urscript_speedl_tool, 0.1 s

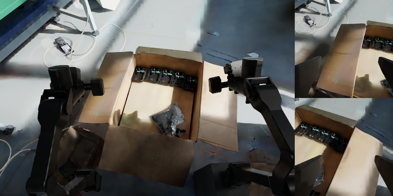R 321 625 440, -7 67 73, 98 -7 17, 78. L -266 580 394, -2 62 79, 100 -2 4, 86. Camera 1061, -2 88 48, 100 2 0

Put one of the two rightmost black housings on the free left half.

speedl(in_tool([-0.006, -0.089, 0.244, 0.19, -0.15, -0.87]), a=5) # right
rq_move(58) # right
speedl(in_tool([0.000, 0.000, 0.000, 0.00, 0.00, 0.00]), a=5) # left
rq_move(0) # left
